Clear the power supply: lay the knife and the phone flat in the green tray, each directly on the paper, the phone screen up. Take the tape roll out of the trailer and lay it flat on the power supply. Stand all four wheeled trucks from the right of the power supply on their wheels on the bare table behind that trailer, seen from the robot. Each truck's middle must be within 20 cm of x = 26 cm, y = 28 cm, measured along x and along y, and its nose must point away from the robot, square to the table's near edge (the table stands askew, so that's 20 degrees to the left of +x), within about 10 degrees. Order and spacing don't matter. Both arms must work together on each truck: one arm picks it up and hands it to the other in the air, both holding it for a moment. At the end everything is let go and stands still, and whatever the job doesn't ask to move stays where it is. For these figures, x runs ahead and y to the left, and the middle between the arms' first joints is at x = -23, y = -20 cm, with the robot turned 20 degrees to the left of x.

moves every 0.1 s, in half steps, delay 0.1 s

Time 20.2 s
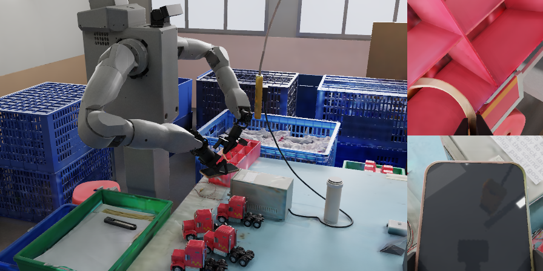C520 R513690667554576536554502416080e403613585 L527702762454583468428445458006e513602863

R415516443500488500490 L524384465472506483500
R413516440498488500490 L518432427471520479500
R410516436498488498490 L529468390470532473500
R404516435500486498490 L542480359470536471500
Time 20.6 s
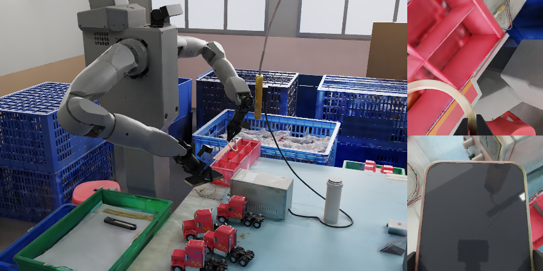C520 R498693657551576541561502421080e390602582 L530689754461582459419448473006e510599866

R397520433500486500490 L539476354468536474500
R389524424498486500490 L540476364470536471500
R382526419498484500490 L540480370472534473500e554542420
R377528416498484500490 L538478370472534473500e549542419
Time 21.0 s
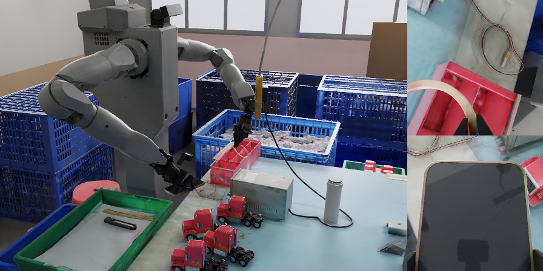C520 R477697645547575547570501428080e377587583 L538687729466581453407463504006e523606851

R377526414498484500490 L533480369471534475500
R377526416498484500490 L523490377473536477500
R378526418498484500490e485440505 L531486376475534474500
R376526420500484502490e496448503 L535476377475532474500
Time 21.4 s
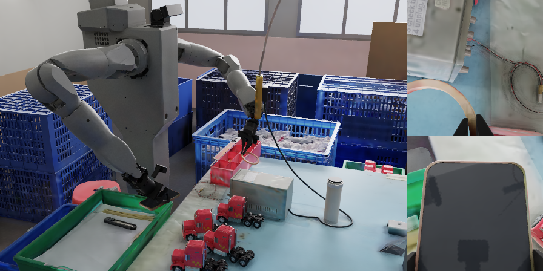C520 R453703628541576551577500437080e368575585 L544687706468578446406483531006e532613835

R364528419502478500490e500454502 L537472377473532475500e531530408
R327540406502474502490e498460502 L531484390475530478500e522534414
R307544389499472506490e498466502 L525498399478526480500
R315554390498476509490 L507530431487520486500
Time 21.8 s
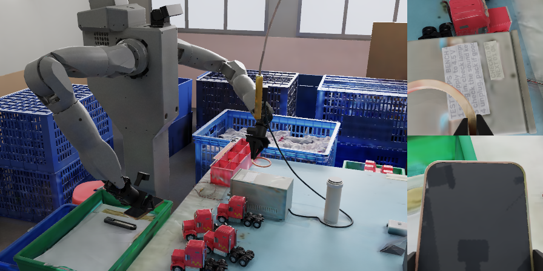C520 R436706616538574556584498446080e367570585 L552683683471573439414507550006e538618818

R359558414497484507490 L504540450492516491500
R424574454500490500490 L503534473495508497500
R468590482503492495490 L504526489
R490586500504496497490 L504514499
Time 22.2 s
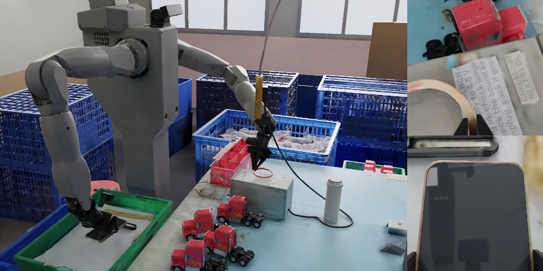C520 R407719598527577557590501456080e368572585 L552692675469572438418513556006e539622809

R498570511 L502506498e491516498
R503542514 L503500495e493514497
R501524506 L499498494
R498512500 L501496496
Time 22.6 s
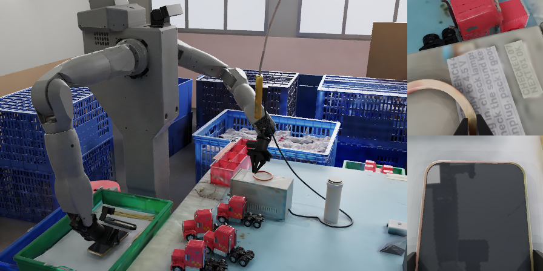C520 R408732600528576559590501456080e370585585 L553695676469572438418513556006e537625809

R500508502 L503492495
R501504506 L503490495
R501502506 L503488495
R501500504 L503488495
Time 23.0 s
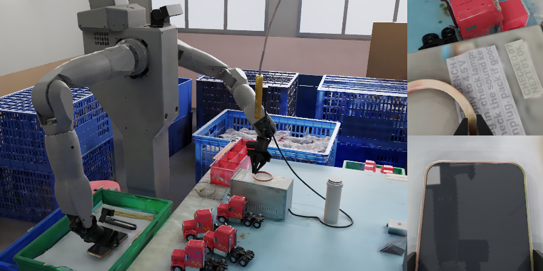C520 R408732599528576558590501456080e370586585 L553695676469572438418513556006e537625808

R501500504 L501492496
R499500504 L502496498
hold
hold
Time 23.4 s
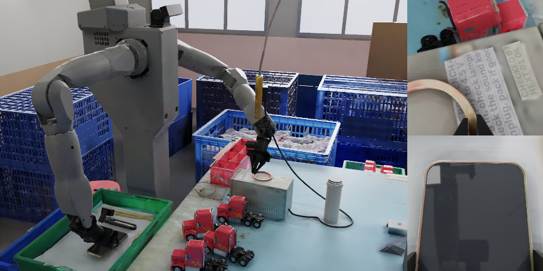C520 R407732599528576559590501456080e370586585 L552695675469572438419513557006e537625808

hold
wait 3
R500500500500500500514 L500498500500500500526
R500500500500500500512 L500498500500500500526
R502500500500500500511 L500500500500500500515
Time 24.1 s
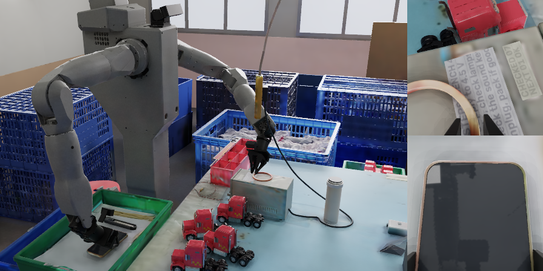C520 R407732599528576559590501457083e370586585 L552695675469572438419513557023e537625808

hold
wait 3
R500490500
R500482500
R500456500 L500492500
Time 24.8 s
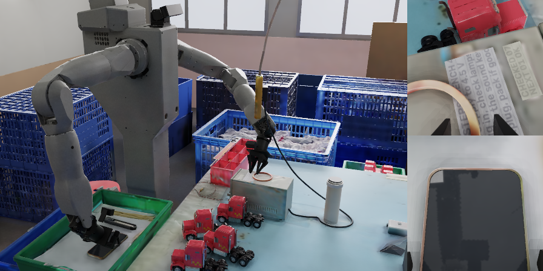C520 R408732600528575560590501457090e370585585 L552695675469572438419513557030e537625808

R499434494 L500486500
R518418480500512498500 L500466502
R542412467499524496500 L500446502
R564428461499534496500 L493428528496498503540
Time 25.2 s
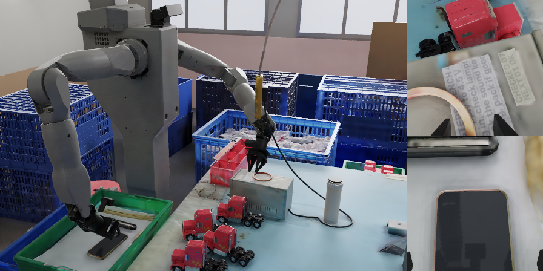C520 R410720599531575559588501452090e368575585 L551692675468572439419513558030e537624810

R575444459501542496500 L484422554495496505540
R583454455501546496500 L471440581496494509540
R586458463503546495500 L469456592498492511526e463488601
R592460458503550495500 L465462590498492511514e456490598
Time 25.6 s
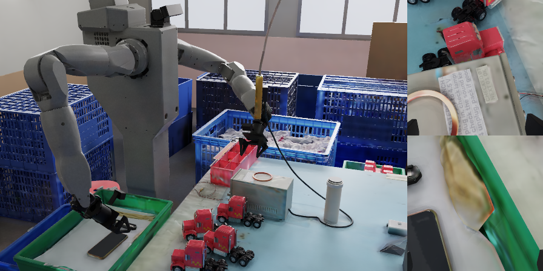C520 R428708589553573544565499424090e367566586 L547675686467568435417512555085e535618824

R595462453501552496500 L457468590496494513500
R602464447501556494500 L455470590498494513500
R608466448503558493500 L460466589498494513500
R614474447503560493500 L464460585496494511500
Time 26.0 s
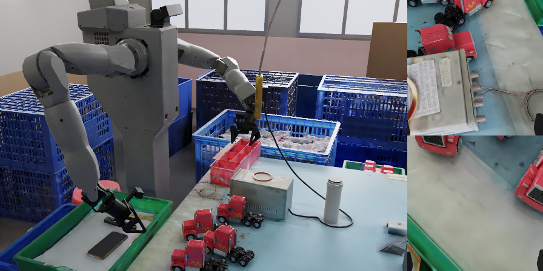C520 R447701578568571519528499404090e367566586 L537668703463564432415506552088e526614842

R618480448502562491500e518526490 L467460582496492509500
R611502462505550493500e526548487 L464466576498494509500
R594526480506538497500 L467470572498494509500
R555546497504520501500 L476476556498494509500e456478554
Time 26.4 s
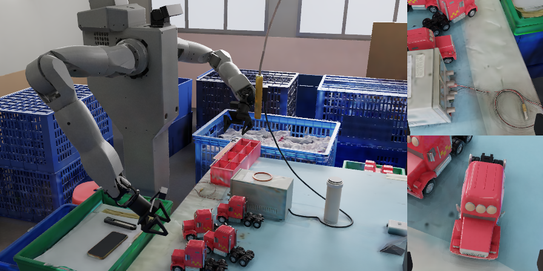C520 R469698567574567494494498400090e370570584 L531661716462560429413503549088e519608855

R545538501504506499500 L483480546499496506500e461482542
R530522498 L484494532
R521510492 L486500521
R509504496 L492498510
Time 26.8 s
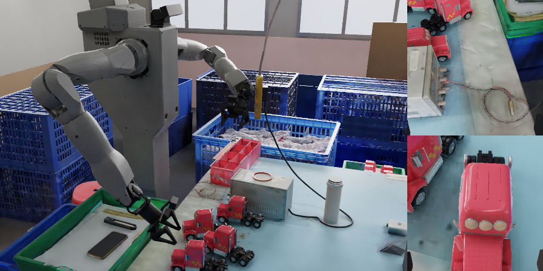C520 R476706567573567491488501401090e373580583 L529657724463558428412502547088e512604863

R504502497 L497498505
L498500502
hold
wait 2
R514508497500502500500
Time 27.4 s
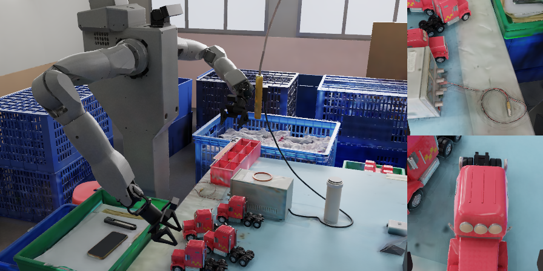C520 R476706567573568491488500401090e374582583 L528657724462558428412501547088e512604863

R525518493500506500500
R549536490500510498500
R565552489500512498500
R560552494500508500500
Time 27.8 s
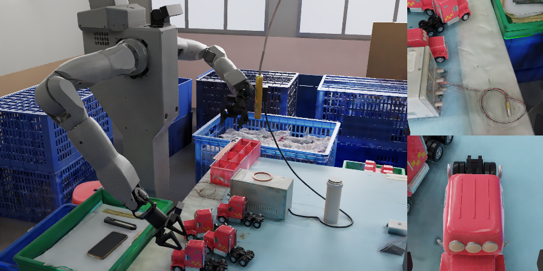C520 R482710564573568487483500401090e376587583 L528657724462558428412501547088e512604863

R551542500
R531526500
R517514491
R507504493500502500460
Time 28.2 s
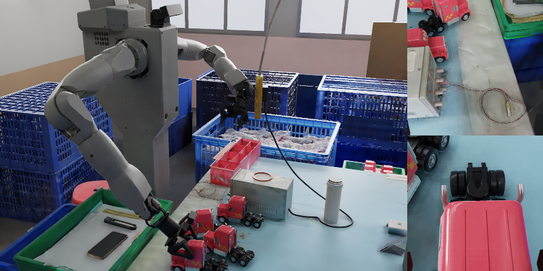C520 R491718564572568486480501402090e381599584 L528657724462558428412501547088e512604863

R504502497500502500460
R502498500500500500460
R500500502500500500460
R500500500500500500460
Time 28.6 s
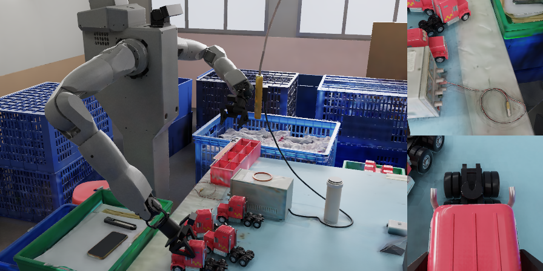C520 R491718563572568485480500402062e381599584 L528657724462558428412501547088e512604863

R500500502500500500460
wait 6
R500482498
R500466500
R502426502
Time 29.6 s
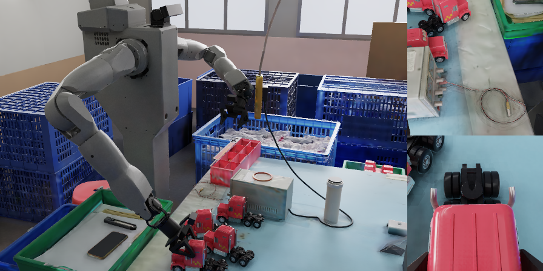C520 R490717565571569486480501402062e380596583 L528657724462558428412501547088e512604863

R504388491
R507360486497498494490
R506352487495498495490
R507374533495488497490
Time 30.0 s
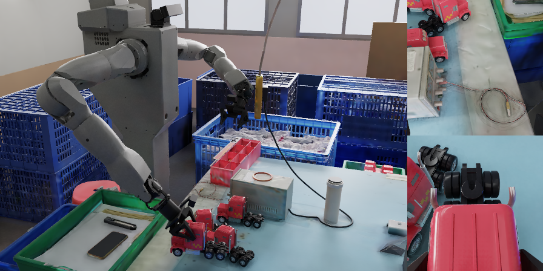C520 R491695565572568487481501402062e375583583 L528657724462558428412501547088e512604863

R513394579498478498490
R521432618500468498490
R526458642502462498490
R525472648502462500490
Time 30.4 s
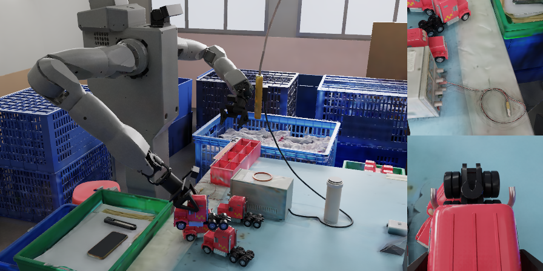C520 R494681585573568500500500400062e372573583 L528657724462558428412501547088e512604863

R527474648502462500490
R531472647501460496490
R529474649501460496490
R527476650502462498490
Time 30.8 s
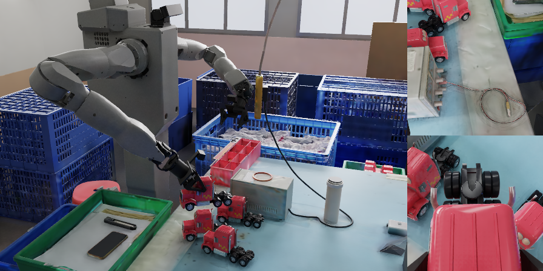C520 R498677614570569520528500404062e374577583 L528657724462558428412501547088e512604863

R530474651504462497490
R530476653504460497490
R530478653504460497490
R529480645504464497490
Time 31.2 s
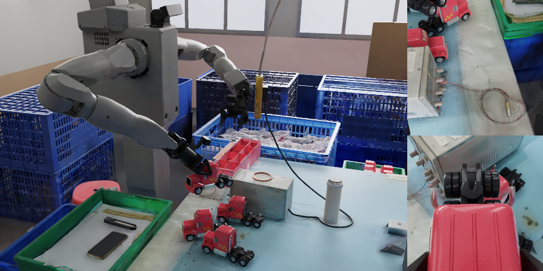C520 R502674639562569536550501413062e379587582 L528657724462558428412501547088e512604863

R529480637503466495490
R527482625503468495490e544604516
R526484619504470497490e545606522
R518494623502468500490e552612528
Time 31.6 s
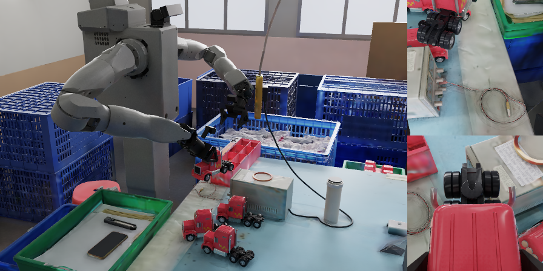C520 R509670663554568550568499427062e390605584 L528657724462558428412501547088e512604863

R508506635505466503490e563614532
R516500642508466498490e572610537
R521496628506468497490e579598538
R526494603501474496490e574578534 L488520482
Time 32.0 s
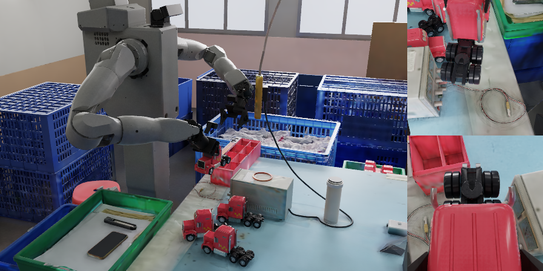C520 R509673686540569561582502443062e399621589 L528657724462558428412501547088e512605862

R524494589501478496490e567562532 L479538463498500502500
R516492560504486497490 L471542455
R511494535504492497490 L473536456
R506496511 L489518474
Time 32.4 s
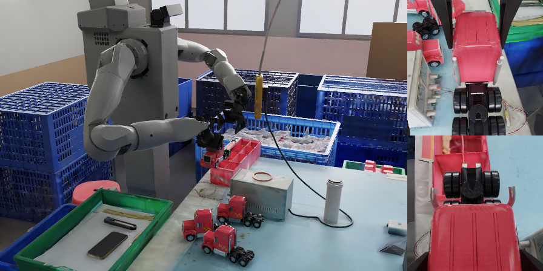C520 R511673699534567565588501452062e409631593 L523664717460556428412499548088e514608859

R505498503 L500506490
R502496500
R500494502 L504502499
R501494504 L504502499
